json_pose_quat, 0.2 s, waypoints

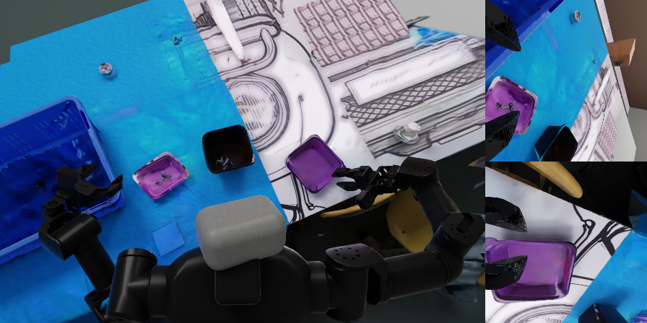R 364 -376 62, 22 52 -82, 64 56 52, 39. L 373 431 235, 74 -34 -58, -40 -92 3, 92. Camera 41 -13 1323, 31 0 -95, -2 -100 -1
{"right": {"position": [0.364, -0.376, 0.062], "rotation": [0.001, 0.364, 0.883, 0.297], "gripper": 0.039}, "left": {"position": [0.373, 0.431, 0.235], "rotation": [0.105, 0.872, -0.177, 0.445], "gripper": 0.092}}

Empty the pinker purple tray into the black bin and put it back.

{"right": {"position": [0.359, -0.390, 0.101], "rotation": [0.004, 0.363, 0.883, 0.298], "gripper": 0.040}}
